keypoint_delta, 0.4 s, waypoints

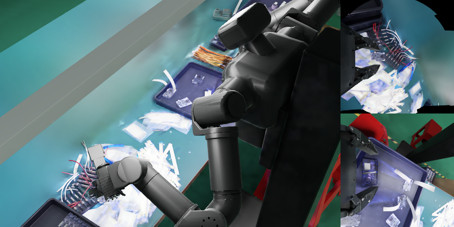R 290 1226 1364, -4 93 -36, -99 0 11, 108. L -228 1206 841, -21 86 46, 91 0 42, 55. Camera 1253, 0 70 71, 100 0 0

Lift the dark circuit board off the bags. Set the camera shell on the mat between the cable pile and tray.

R501531500498498499507499494 L500529496501500500494499493
